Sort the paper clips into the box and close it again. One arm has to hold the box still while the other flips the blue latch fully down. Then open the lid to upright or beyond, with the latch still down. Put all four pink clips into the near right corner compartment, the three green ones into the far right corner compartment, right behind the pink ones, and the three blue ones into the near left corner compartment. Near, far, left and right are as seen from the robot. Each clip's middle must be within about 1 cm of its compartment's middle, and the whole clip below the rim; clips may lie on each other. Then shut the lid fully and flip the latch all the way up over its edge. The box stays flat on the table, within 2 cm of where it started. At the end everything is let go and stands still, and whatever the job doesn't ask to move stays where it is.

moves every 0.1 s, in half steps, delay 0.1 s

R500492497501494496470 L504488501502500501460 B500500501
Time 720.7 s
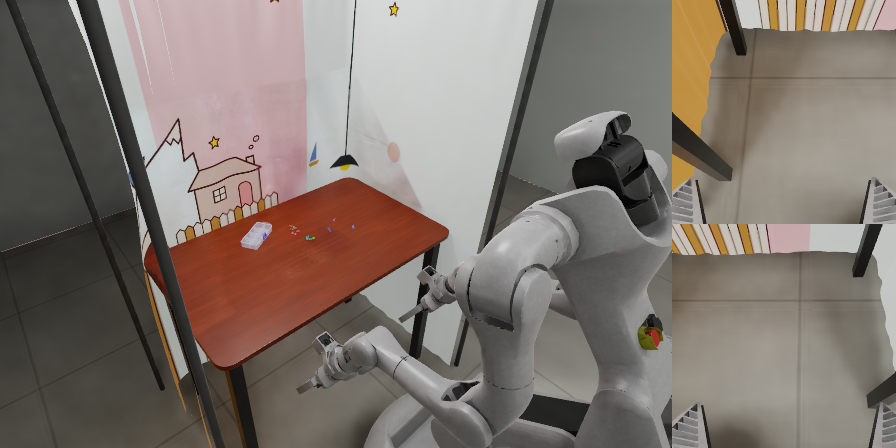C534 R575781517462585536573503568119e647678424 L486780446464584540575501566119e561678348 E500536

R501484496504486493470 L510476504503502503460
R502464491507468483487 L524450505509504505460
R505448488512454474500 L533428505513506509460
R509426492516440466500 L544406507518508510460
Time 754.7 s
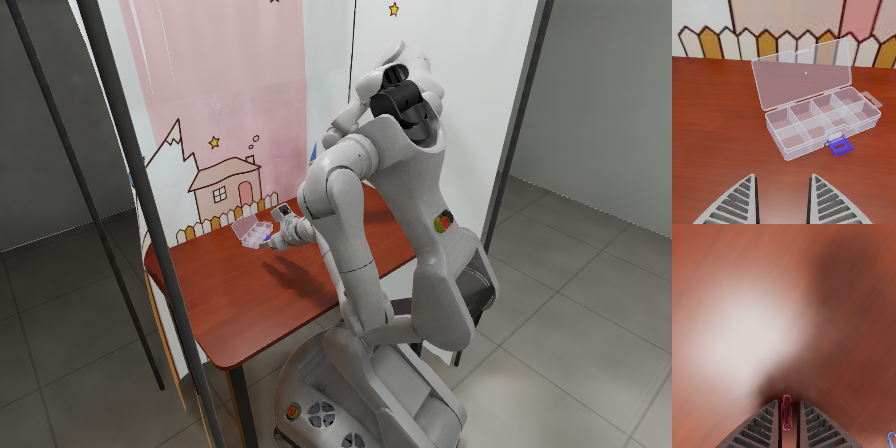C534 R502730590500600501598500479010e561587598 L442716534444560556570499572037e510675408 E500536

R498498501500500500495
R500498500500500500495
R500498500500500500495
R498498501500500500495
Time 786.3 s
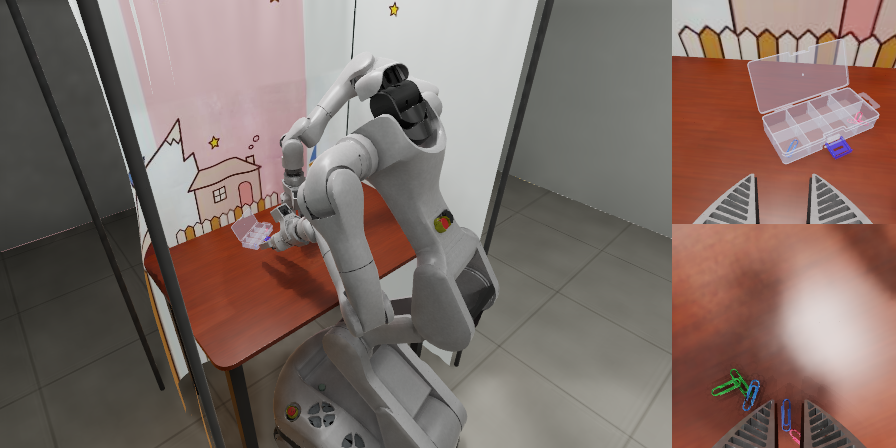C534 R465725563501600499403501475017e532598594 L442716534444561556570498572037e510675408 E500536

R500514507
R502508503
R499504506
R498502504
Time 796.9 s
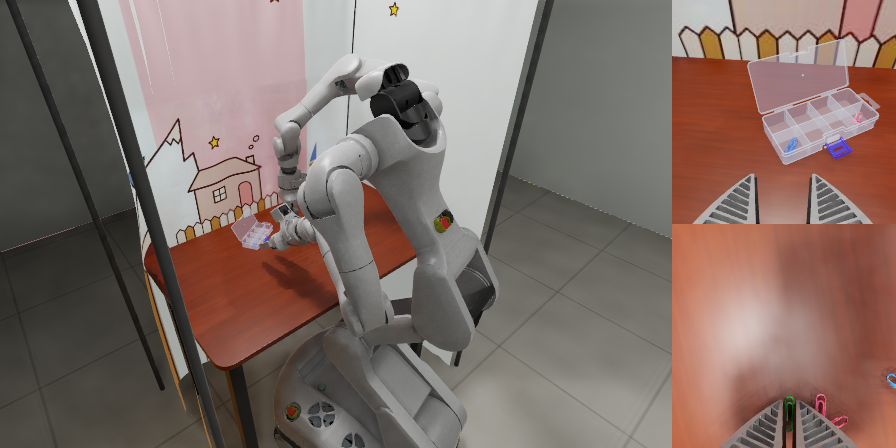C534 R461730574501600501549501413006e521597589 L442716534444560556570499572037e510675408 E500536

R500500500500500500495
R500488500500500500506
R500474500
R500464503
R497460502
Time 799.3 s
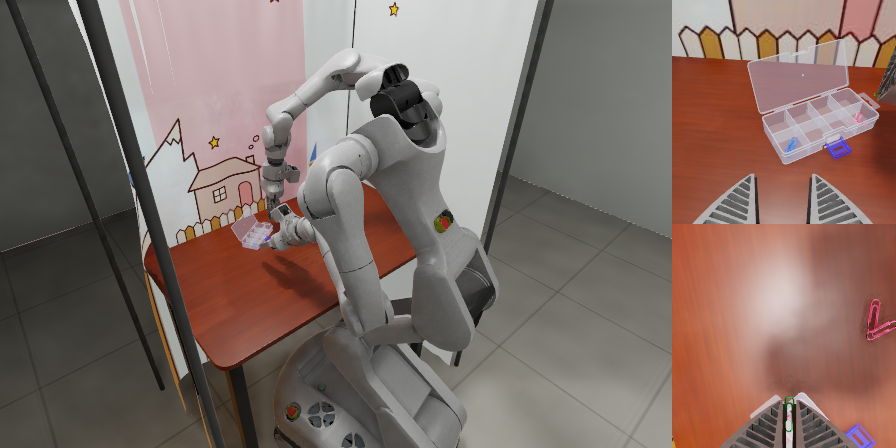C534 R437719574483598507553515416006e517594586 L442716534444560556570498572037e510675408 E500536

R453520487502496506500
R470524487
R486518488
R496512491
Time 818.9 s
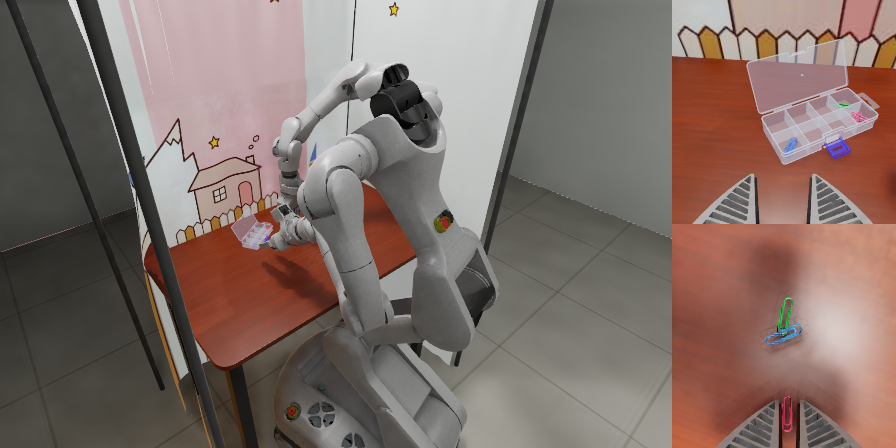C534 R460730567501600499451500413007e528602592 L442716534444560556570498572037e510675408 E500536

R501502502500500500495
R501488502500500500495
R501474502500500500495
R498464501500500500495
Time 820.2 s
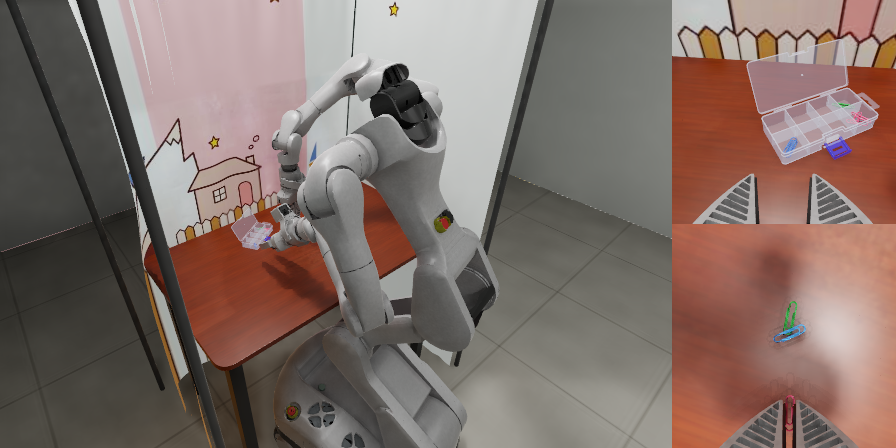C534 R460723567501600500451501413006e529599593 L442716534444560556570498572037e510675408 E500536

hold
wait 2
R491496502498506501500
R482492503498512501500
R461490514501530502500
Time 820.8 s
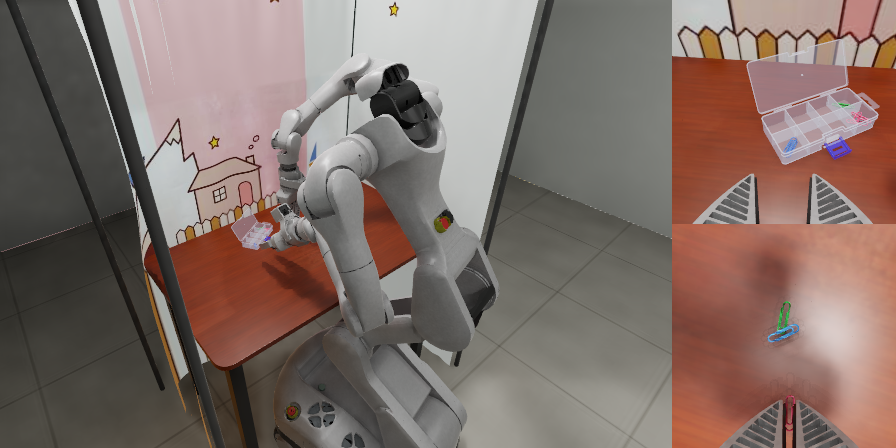C534 R459722567501600498448499415006e528599593 L442716534444560556570498572037e510675408 E500536

R442490519501544504500
R427498519499558506500
R421506521498568504500
R430512517500556503500
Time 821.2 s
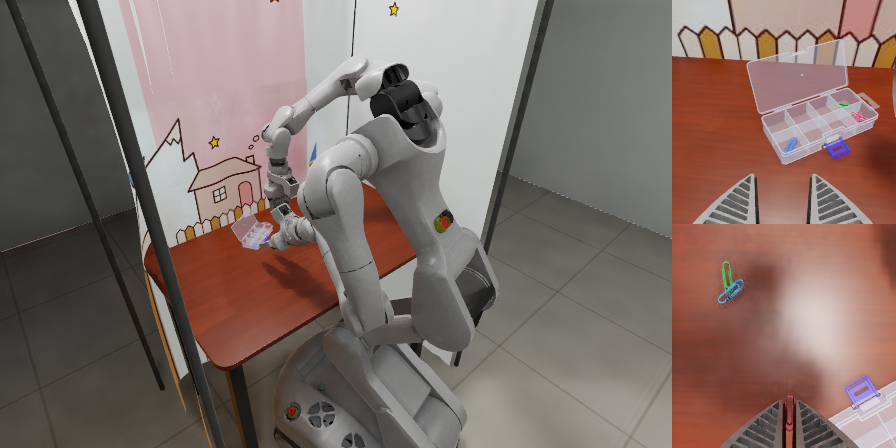C534 R443719571496600498419496442006e524601591 L442716534444560556570498572037e510675408 E500536

R444518512498544501500
R464522502500524500500
R479528498502510499500
R492520493
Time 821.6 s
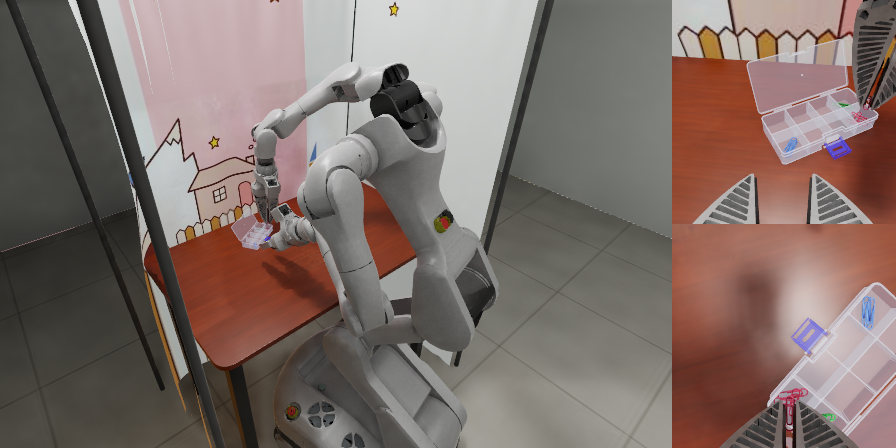C534 R434721573495600499409494459006e519605588 L442716534444560556570498572037e510675408 E500536

R500514497
R504508499499500498514
R504506499499500498513
R504506499499500498509
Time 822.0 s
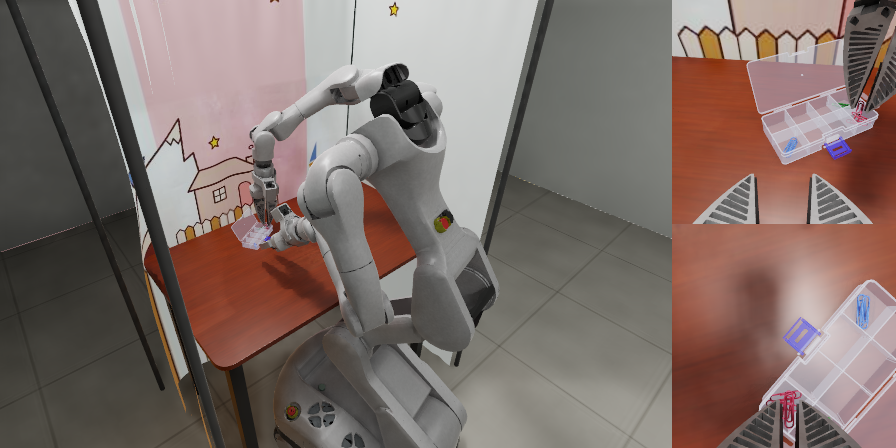C534 R433722573495600498409495459016e518606587 L442716534444560556570498572037e510675408 E500536

R504508499
R503506498
hold
hold
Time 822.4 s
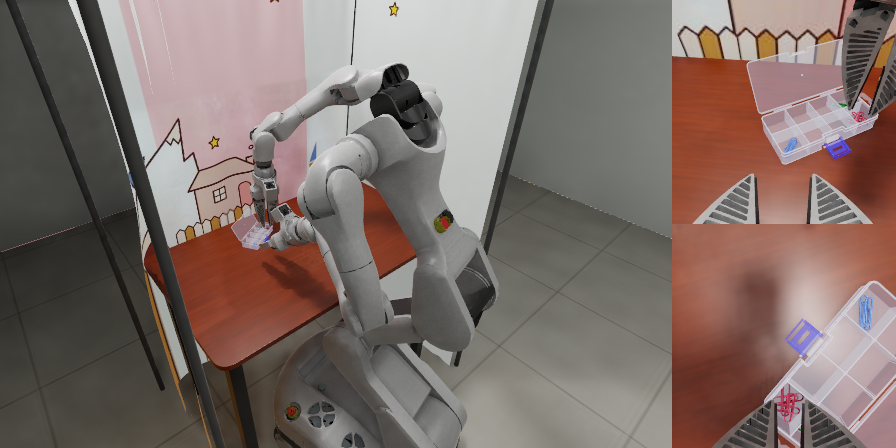C534 R434723573495600498409495460018e519606587 L442716534444560556570498572037e510675408 E500536

hold
R511494504
R520488507
R542486506502512499500
R561488505502522499500
R586496488500534497500
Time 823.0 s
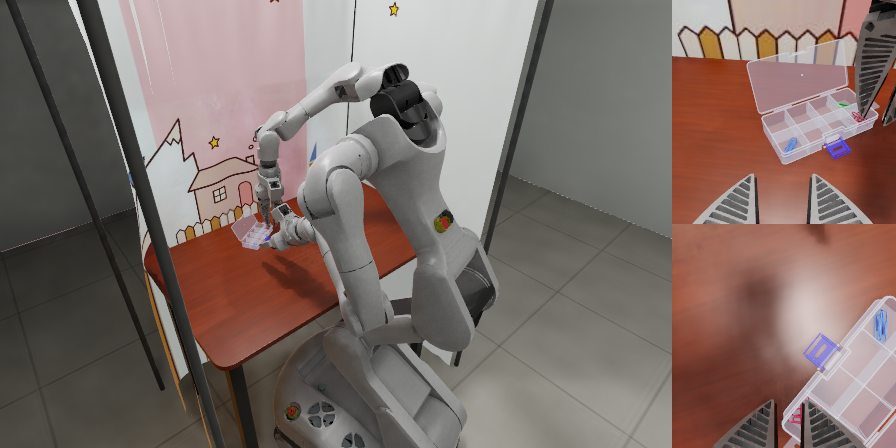C534 R443722571497600498406496466018e525604590 L442716534444560556570498572037e510675408 E500536

R600500477500544497500
R606504471502548496500
R604504472502546496500
R584506479503536498500
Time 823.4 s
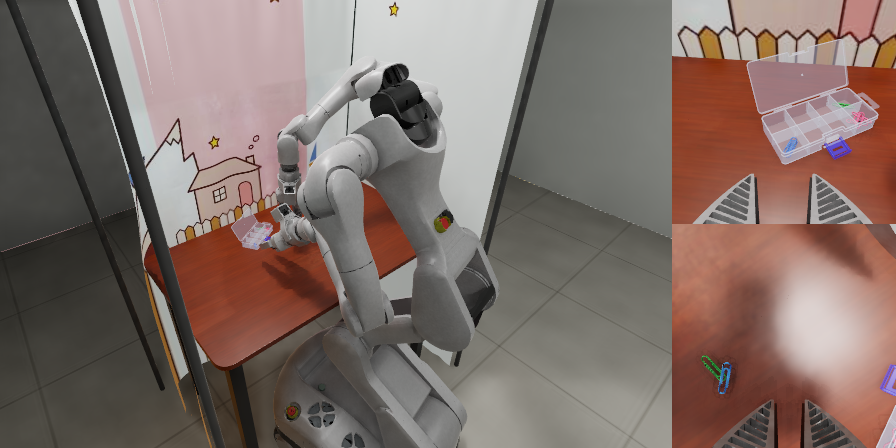C534 R464723564499600498400499497018e535602595 L442716534444560556570498572037e510675408 E500536

R566508485503530498500
R538516494502518499500
R517524500500506500500
R507516502
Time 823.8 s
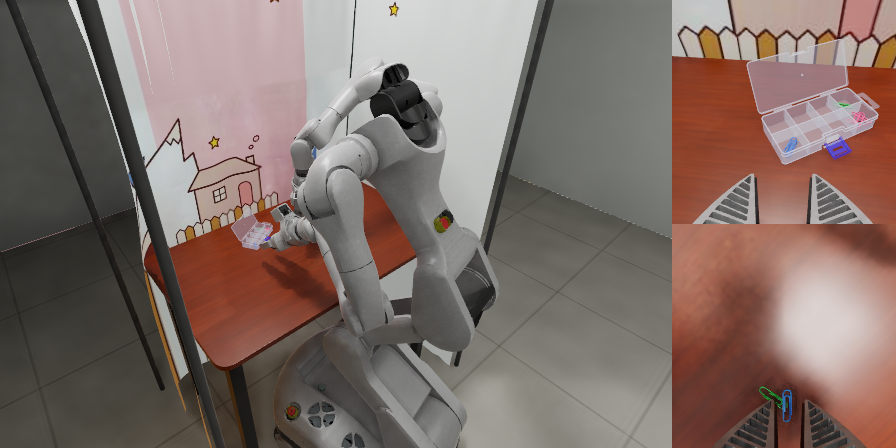C534 R473725562500600498401500510018e540603596 L442716534444560556570498572037e510675408 E500536

R504508505
R500504507
R500504507
R499504506
R500504507
R501502504
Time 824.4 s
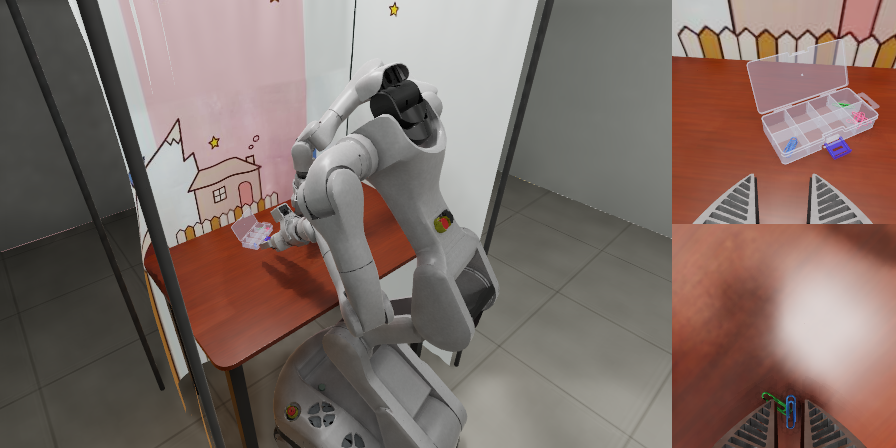C534 R473726562500600499401500510018e540604596 L442716534444560556570498572037e510675408 E500536

hold
hold
hold
hold
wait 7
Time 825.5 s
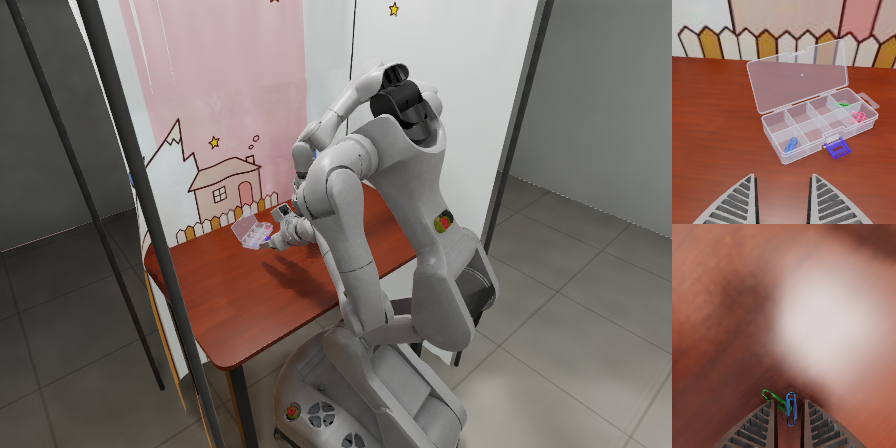C534 R473726563500600499401500511018e540604596 L442716534444560556570498572037e510675408 E500536

hold
hold
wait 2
R498506501500502500500
R498510504
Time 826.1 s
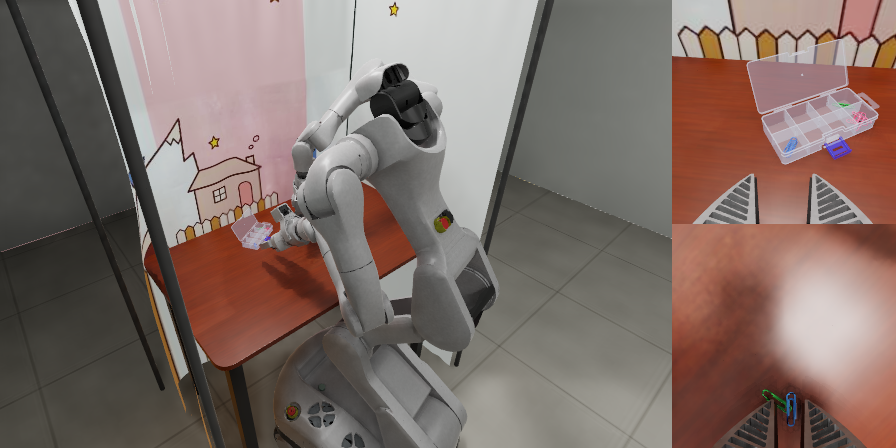C534 R473727563500600499401500511018e540604596 L442716534444560556570498572037e510675408 E500536

R497512502
R497512500
R498508497
R498506497
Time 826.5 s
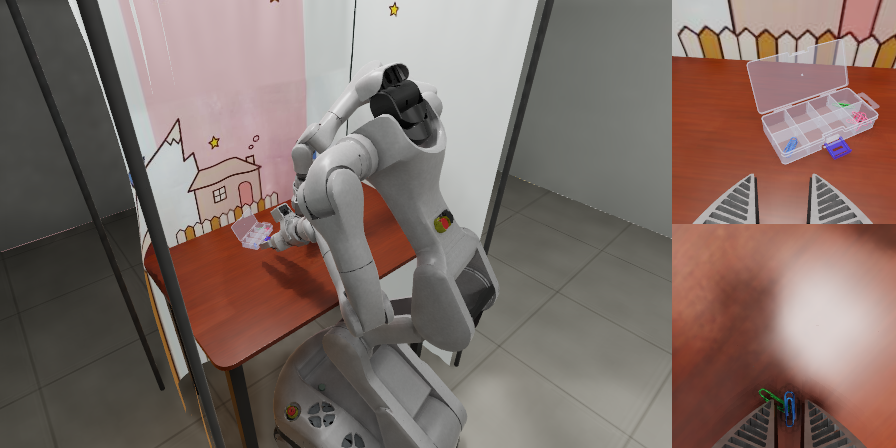C534 R473729564500600499401500512018e540605596 L442716534444560556570498572038e510675408 E500536

R499504498500500500495
R498504497500500500495
R499502498500500500493
R499500498500500500495
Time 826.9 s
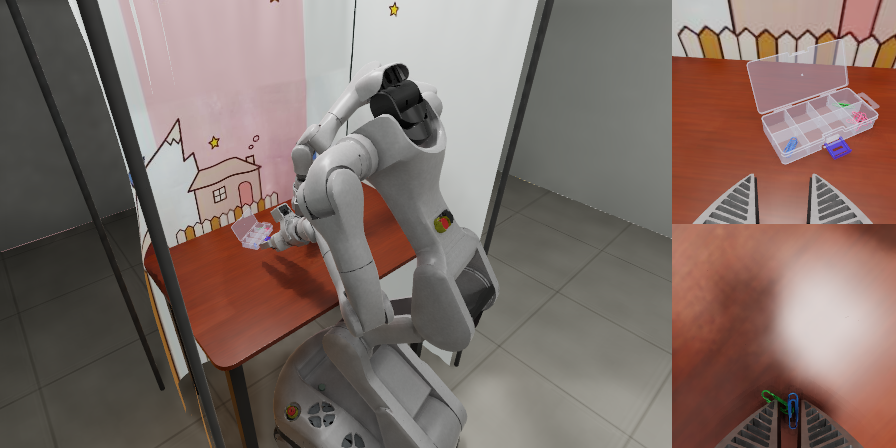C534 R473729563500600500401500512011e539606596 L442716534444560556570498572038e510675408 E500536

R499500498500500500495
R499500498499500498495
R499486498497500500495
R499472498498500501495
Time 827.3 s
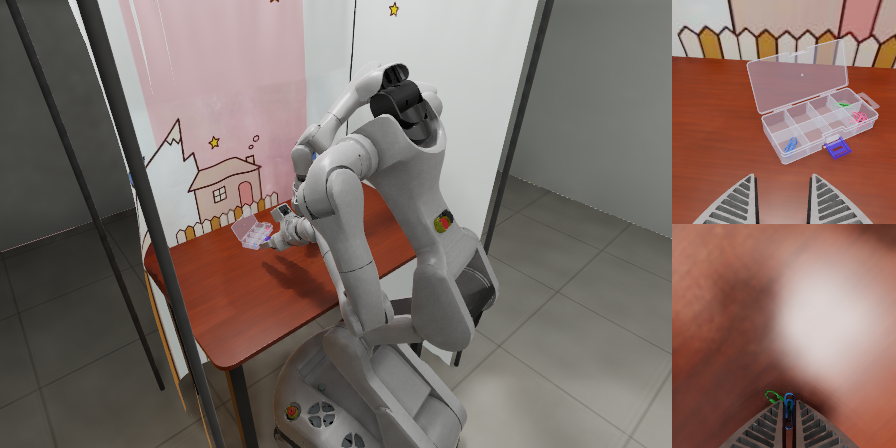C534 R473729563500600499401500512006e539605596 L442716534444560556570498572038e510675408 E500536

R497464500500500500495
R496462501500502500506
R495474504
R496488505
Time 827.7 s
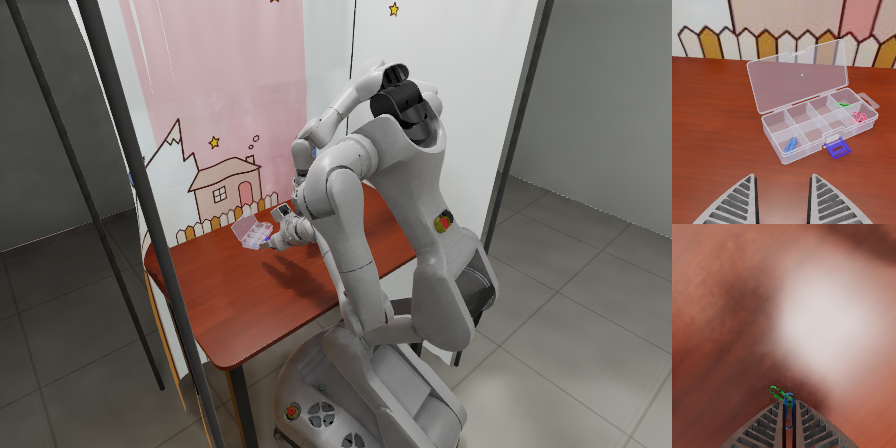C534 R473723563500600499401500512006e540603597 L442716534444560556570498572038e510675408 E500536

R498494504
R498496501
R498496501
R498496501
R498496501
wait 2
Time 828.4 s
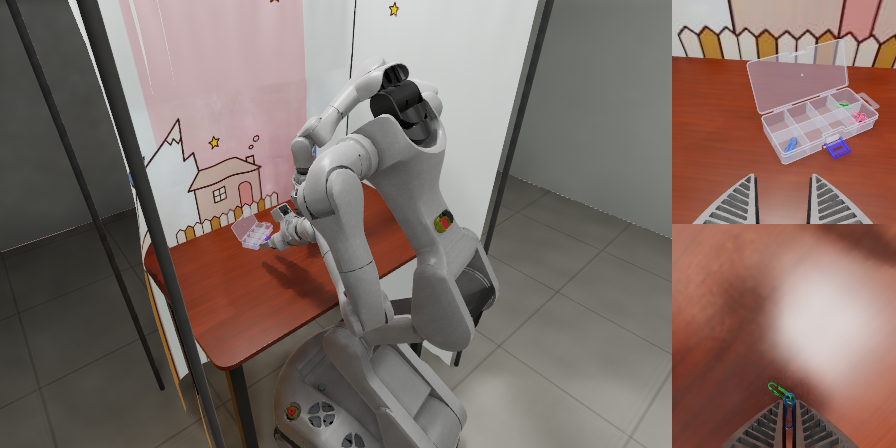C534 R473723563500600499401500512006e540602597 L442716534444560556570498572038e510675408 E500536

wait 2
R488498497500496500500
R475496494500492500500
R442494483500480503500
R418492477501470504500
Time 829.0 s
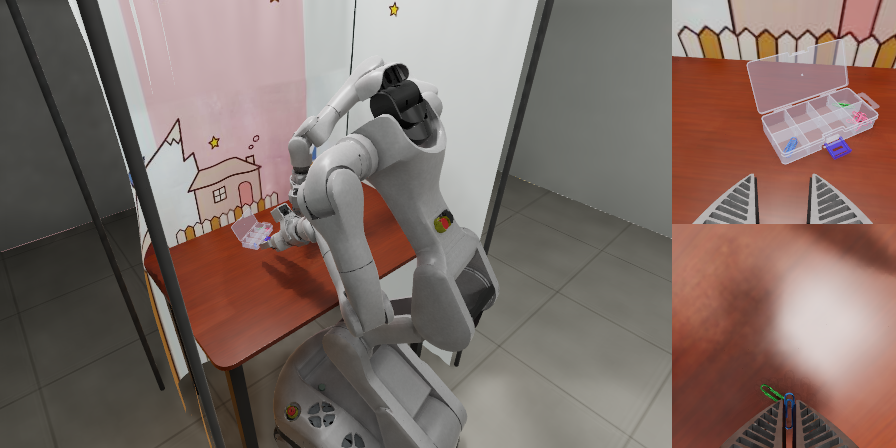C534 R468721562500600499400500506006e535602595 L442716534444560556570498572038e510675408 E500536

R395496466501458504500
R380502460501452504500
R383508457500452503500
R390510457500454503500
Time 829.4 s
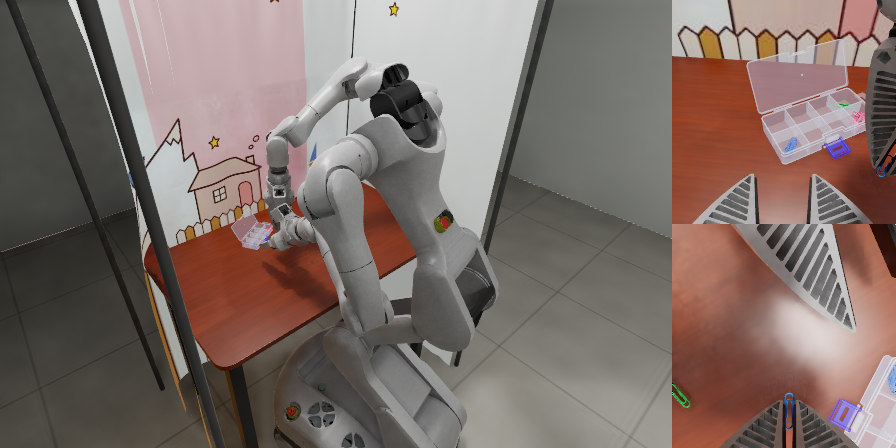C534 R443719555496600499403496476006e521603588 L442716534444560556570498572038e510675408 E500536

R414514465501466502500
R435518473500478500500
R455522484500490500500
R470522490
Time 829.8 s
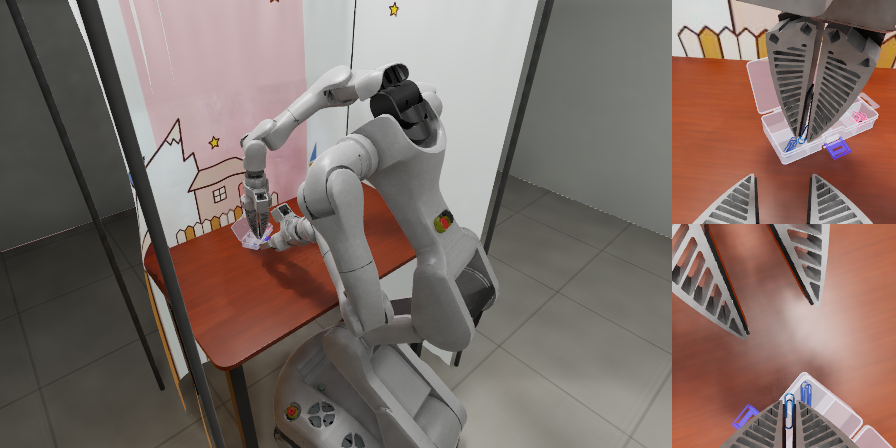C534 R428721550495600499408494461006e510606581 L442716534444560556570498572038e510675408 E500536

R488516494
R498512494
R502508496499498498514e494494495
R502506496499498498514e495492496
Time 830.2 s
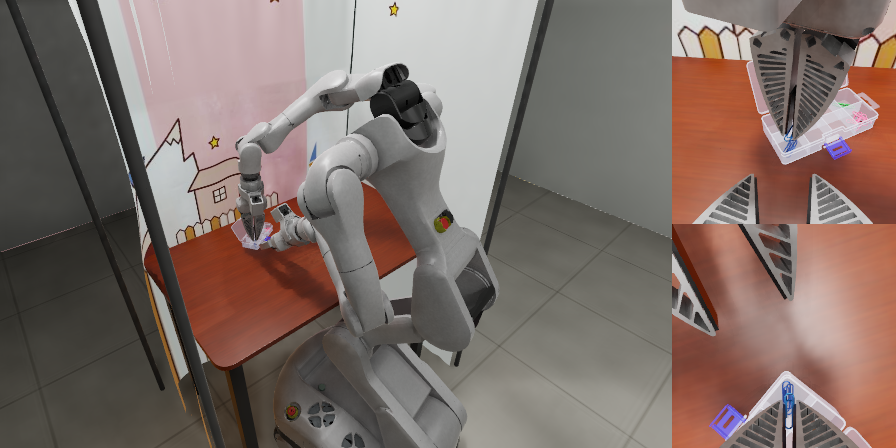C534 R427723549495600498408495461010e508608578 L442716534444560556570498572038e510675408 E500536

R498500501500498500509
hold
hold
hold
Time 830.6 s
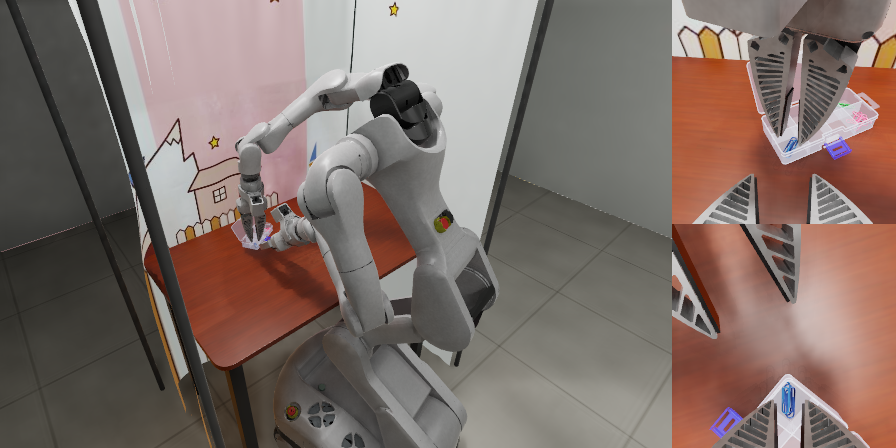C534 R426723549495600498408495460018e508608578 L442716534444560556570498572038e510675408 E500536

hold
hold
hold
hold
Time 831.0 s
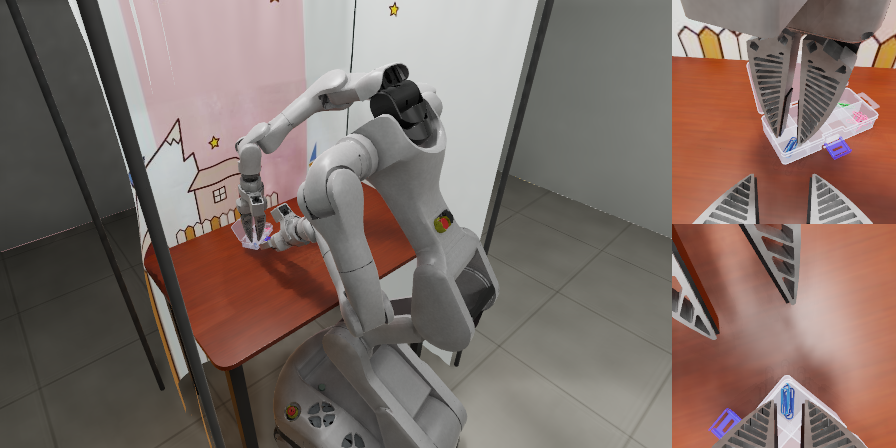C534 R426723549495600498408495460018e508607578 L442716534444560556570498572038e510675408 E500536

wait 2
R511496504
R523488510
R554488519502492499500
R581492525502484499500
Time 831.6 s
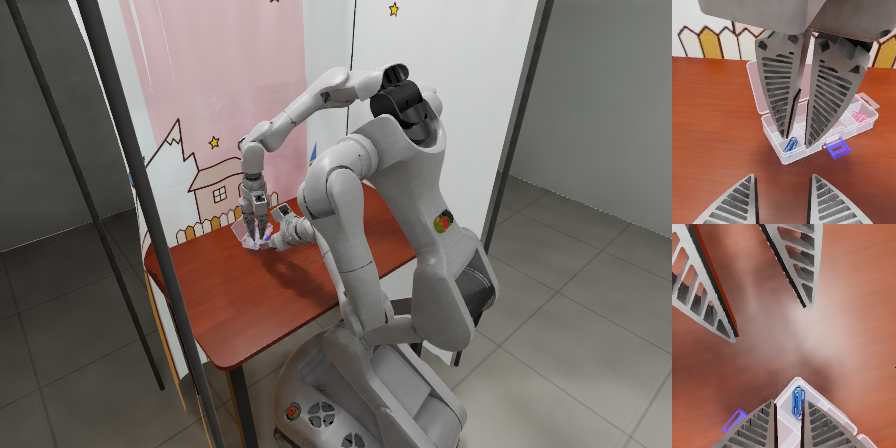C534 R432722550496600498410496457018e512604582 L442716534444560556570498572038e510675408 E500536

R606496531503476498500
R621500532502472496500
R624502529500470497500
R620500527500470497500
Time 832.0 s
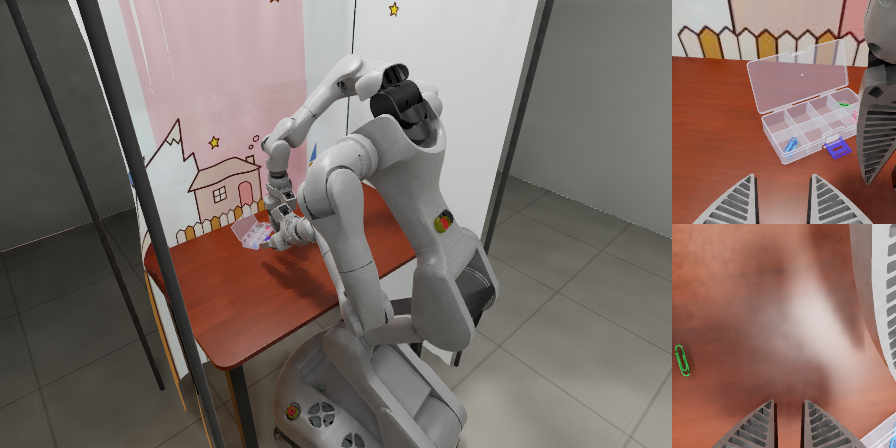C534 R457723556499600499420499440018e525597591 L442716534444560556570498572038e510675408 E500536

R599500519500476497500
R575502514500482500500
R542512509498490501500
R515520504498496501500e504500502
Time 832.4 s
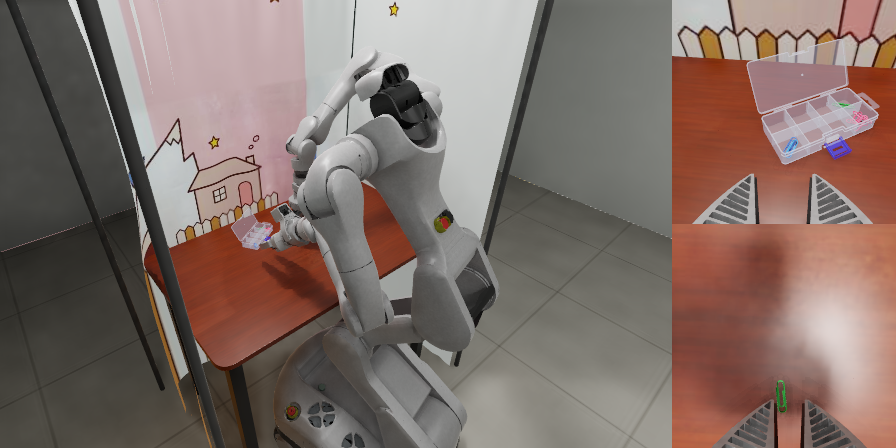C534 R474725559501600499429500430018e536593595 L442716534444561556570498572038e510675408 E500536

R504514502e493500498
R500504503
R495500504
R495500504
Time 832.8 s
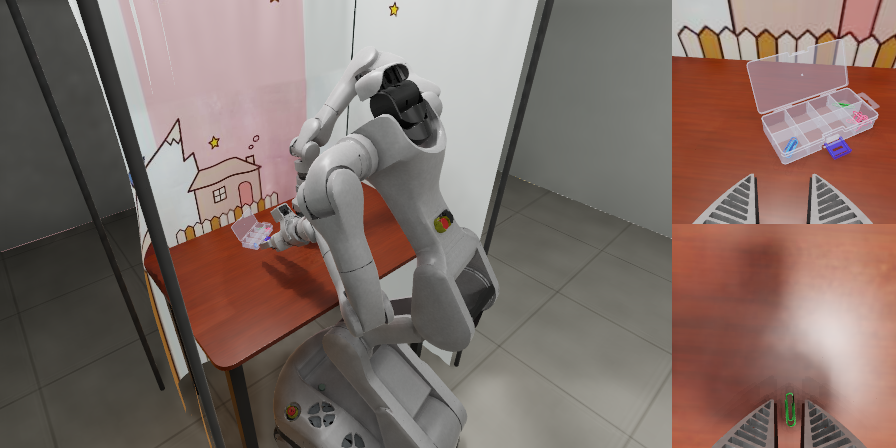C534 R475726559501600499429500429018e536593596 L442716534444561556570498572038e510675408 E500536

R495500504
R495500504
R497500502
hold
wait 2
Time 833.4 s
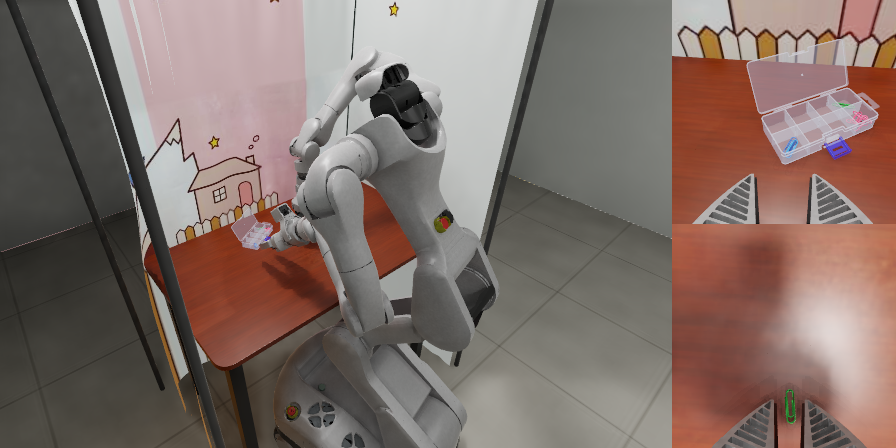C534 R474726559500600499429500429018e536593595 L442716534444561556570498572038e510675408 E500536

hold
R500508500500494500500
R499516498500488500500
R505518496500492497500
R509518496
R508512497
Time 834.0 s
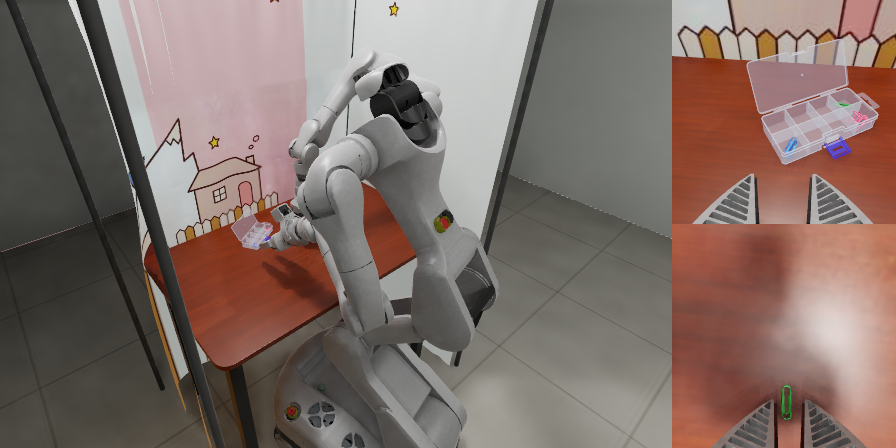C534 R473728559500600500433500426018e535594595 L442716534444561556570498572038e510675408 E500536

R508510497
R508508497
R506508498
R506508498499500498495
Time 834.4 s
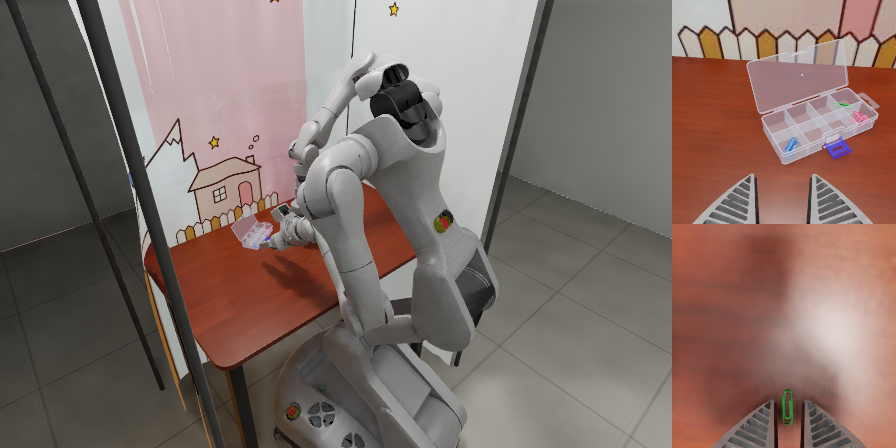C534 R473729559500600500433500426018e534594595 L442716534444561556570498572038e510675408 E500536

R506508498499500498495
R506506498499500498493
R508506497499500498495
R505504496499500498495
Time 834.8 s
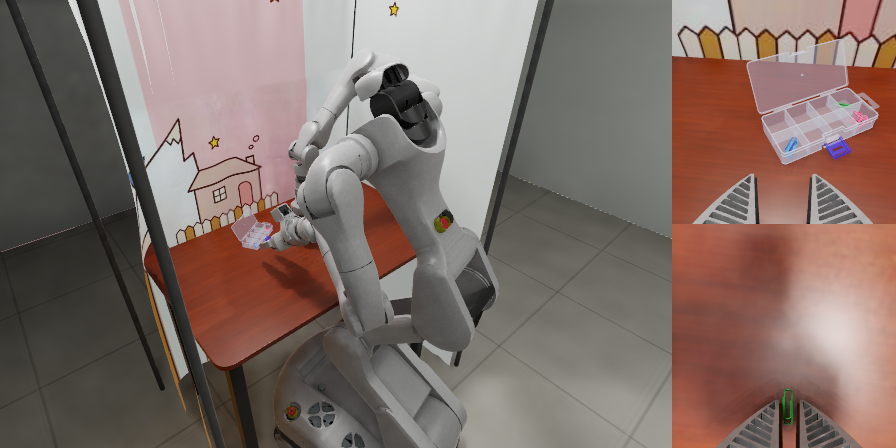C534 R473729559500600500433500426007e534594595 L442716534444561556570498572038e510675408 E500536

R503502498499500498495
R503488498499500498495
R502474499500500500495
R497464500500500500495
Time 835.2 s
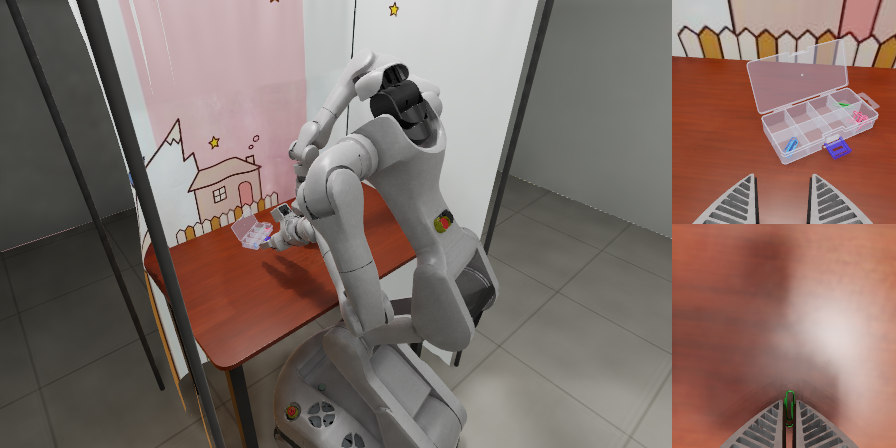C534 R475728559501600500433500426006e535594595 L442716534444561556570498572038e510675408 E500536

R496462501500500500506
R494474502
R493486500
R494492499
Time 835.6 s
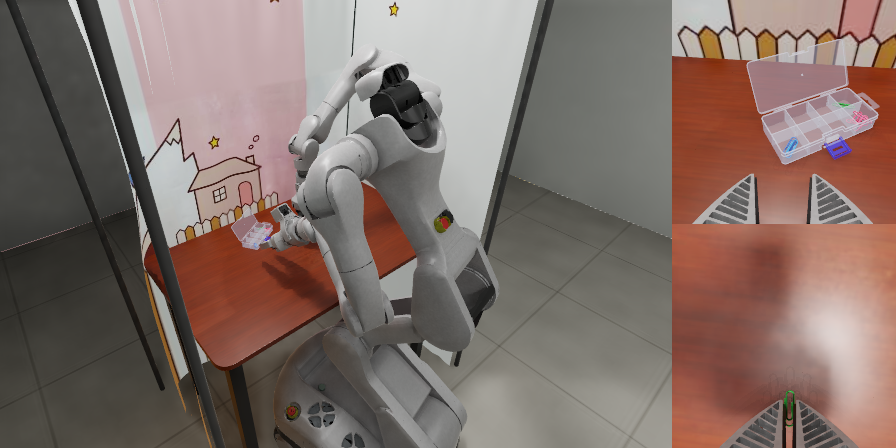C534 R475724559502600500433501426006e536591595 L442716534444561556570498572038e510675408 E500536

R494494499
R494494499
R494494499
R496496501
hold
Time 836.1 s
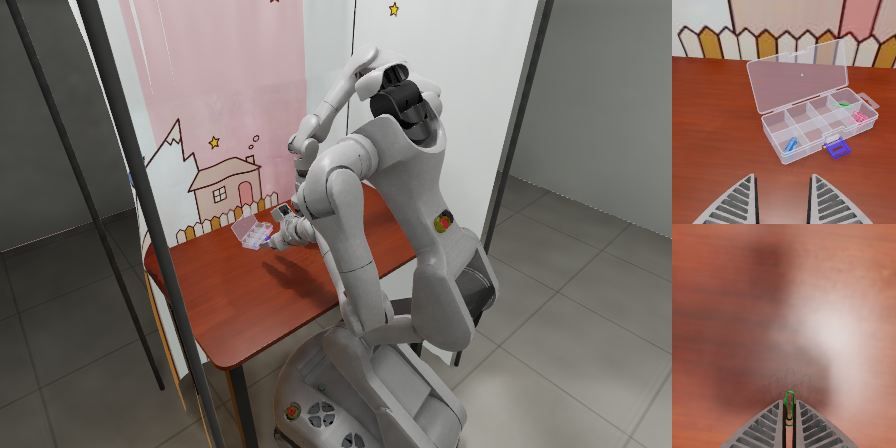C534 R474723559501600500433501426006e536591595 L442716534444561556570498572038e510675408 E500536

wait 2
R489496506500504503500
R477492510501506504500
R446488521503514510500
R421484531504520515500
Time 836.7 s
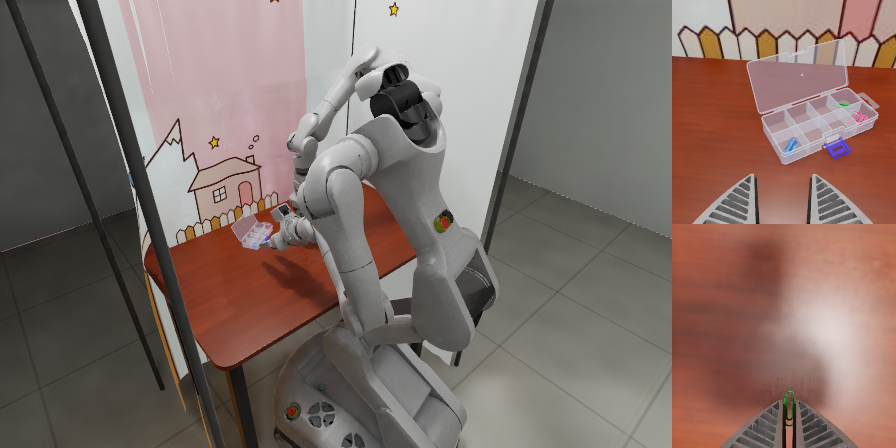C534 R469721561498600500430498429006e536591595 L442716534444561556570498572038e510675408 E500536

R397490539504526519500
R384500545505532524500
R382506546502534526500
R385508543501532524500
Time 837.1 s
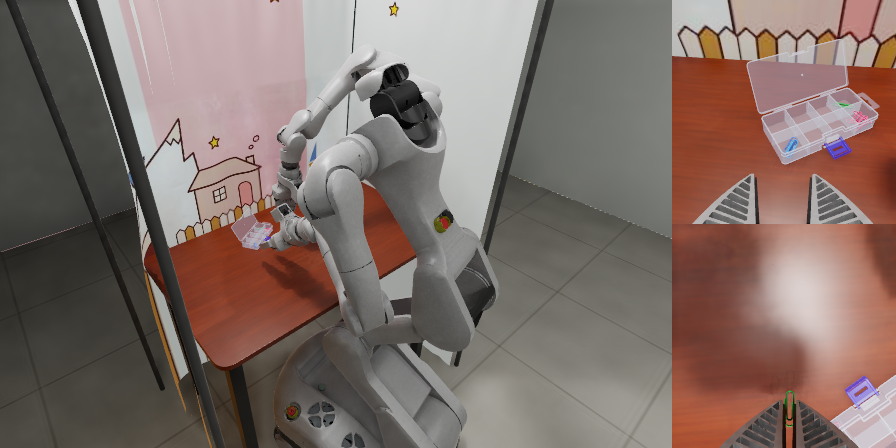C534 R445718570481598505417487445006e532594594 L442716534444561556570498572038e510675408 E500536

R405512536500526520500
R424516525499522516500
R452522509499512508500
R470528497
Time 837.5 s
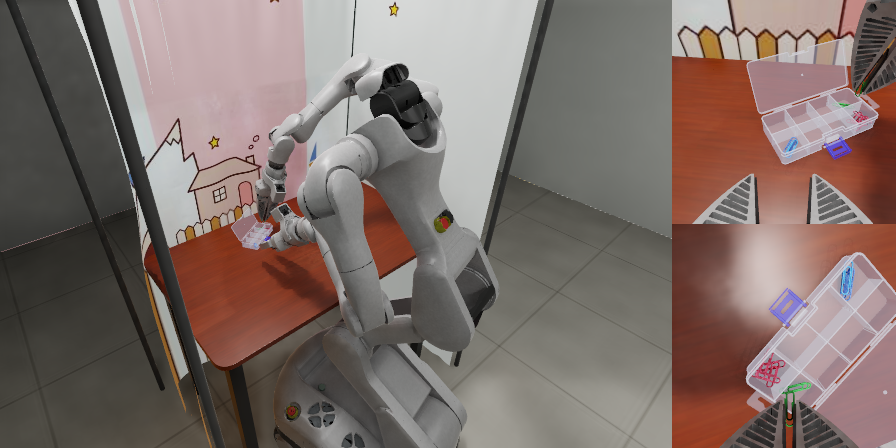C534 R428719576470595509412477458006e528599593 L442716534444561556570498572038e510675408 E500536

R490522493
R498514491
R501508494499500498514
R501506494499500498510
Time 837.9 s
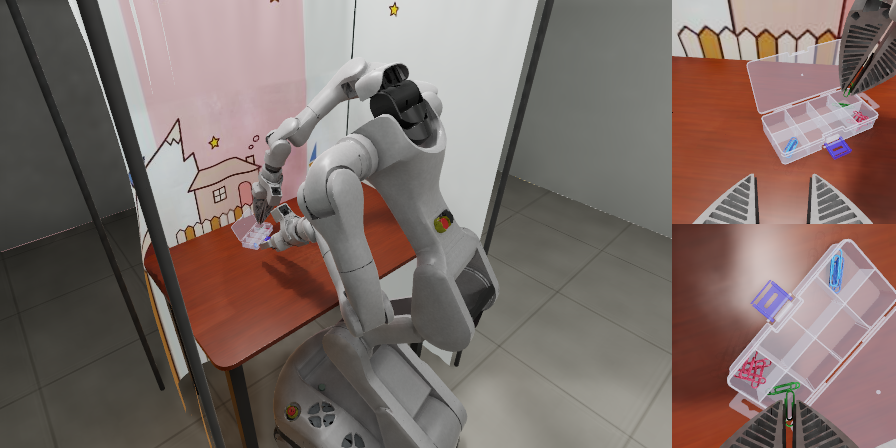C534 R427720576471595509412477458010e526601592 L442716534444561556570498572038e510675408 E500536

R502506496500500500505
R504506495
R502506499
R501504502
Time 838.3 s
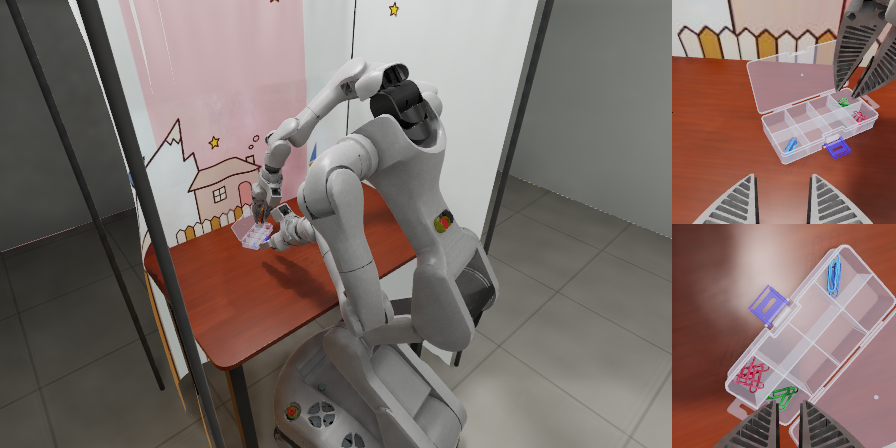C534 R427721575471595508412477458015e526601591 L442716534444561556570498572038e510675408 E500536

hold
hold
hold
hold
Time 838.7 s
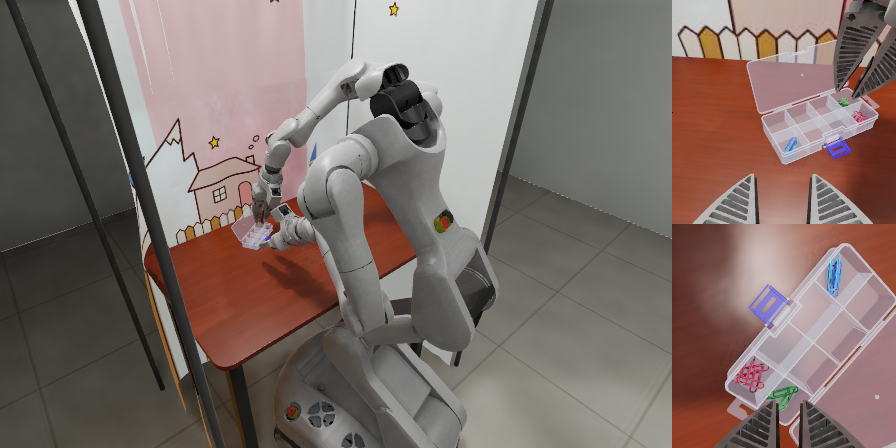C534 R427721575471595509412477458015e526601592 L442716534444561556570498572038e511675410 E500536

hold
R504490499 L500504510500496500500
R509478498 L503506520499492498500
R505460496498486501485 L500508547499484498500
R501452494498474504485 L500512567498478497500
R490446487500450510500 L503514590499472496500
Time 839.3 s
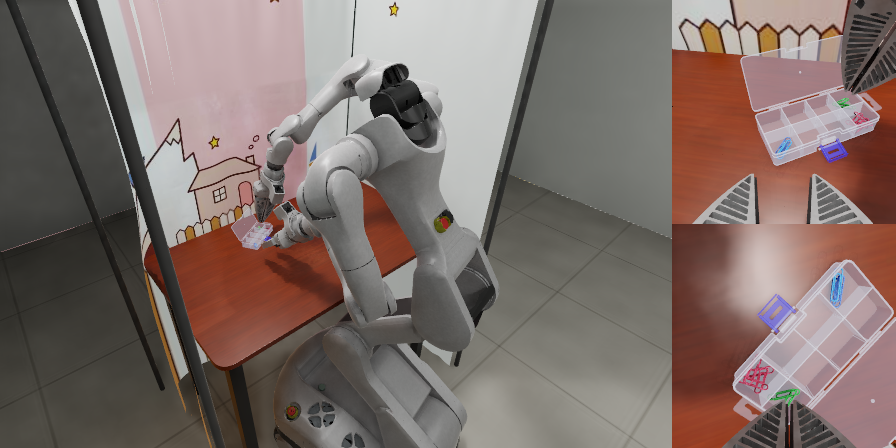C534 R429716573469595505417475450000e529598593 L443719541439563549562499578038e514676422 E500536

R481446482501430514500 L501512602500468497500
R463450488500430517500 L496514585503470498500
R449456496502436516500 L489514563504474499500
R434468505504448515500 L485516534501482502500
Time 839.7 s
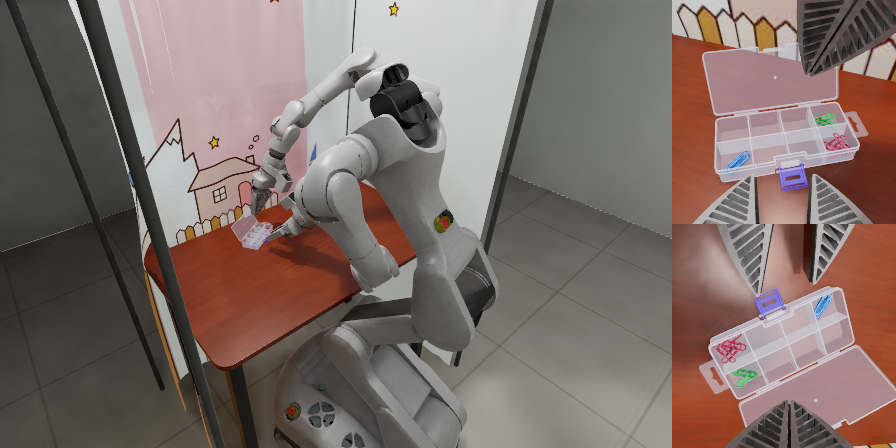C534 R423707569460591487454468417000e530594593 L442723557431564535544499590038e517674444 E500536

R416474508504458515500 L483514518500488500500
R431494504503470510500 L485512506500494500500
R450510500502480506500 L491506504
R475534496500488503500 L496508501
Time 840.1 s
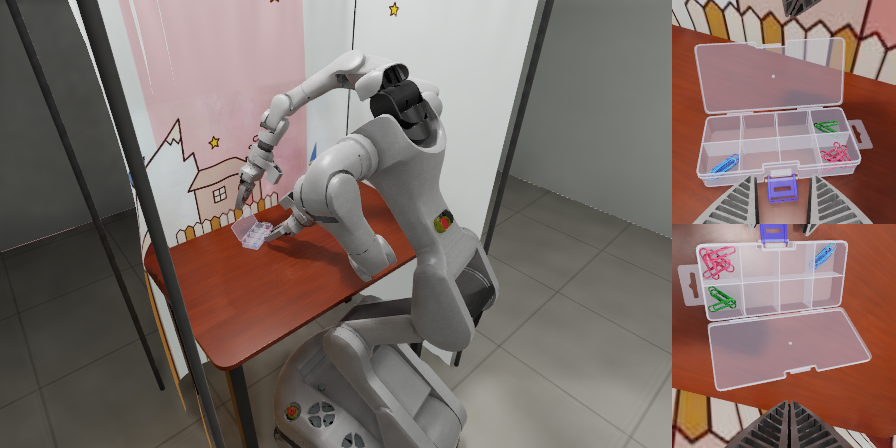C534 R409704571455587480478467408000e522597590 L440726559429563531540499592038e517673450 E500536

R494554495 L498508501
R508544494 L498506501
R512524496 L497504502
R521500492 L498504501
